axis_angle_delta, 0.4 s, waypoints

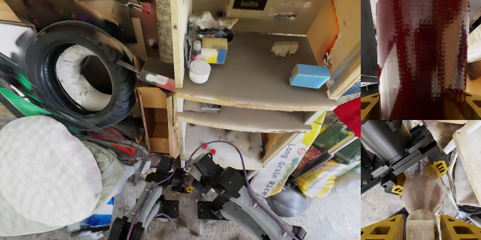R 95 -37 680, 24 33 -91, 83 -56 1, 30. L 122 -10 558, 10 -77 -63, 97 -5 23, 59. Camera -120 21 1482, 54 3 -84, 3 -100 -1

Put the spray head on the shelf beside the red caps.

right position: -0.9 -0.2 -0.3; rotation: -0.22 -0.30 0.93 56.4; gripper: 0.0
left position: 0.0 -0.2 0.4; rotation: -0.95 -0.05 -0.31 1.3; gripper: 1.9
